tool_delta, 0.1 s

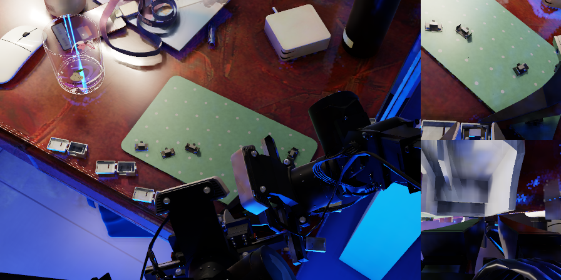R 46 692 303, -84 52 -15, 18 0 -98, 15. L 28 676 293, 5 53 85, 94 -31 14, 21. Camera 704, 2 85 52, 100 -3 0

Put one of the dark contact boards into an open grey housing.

R500500500500500500491 L503498498500500500510
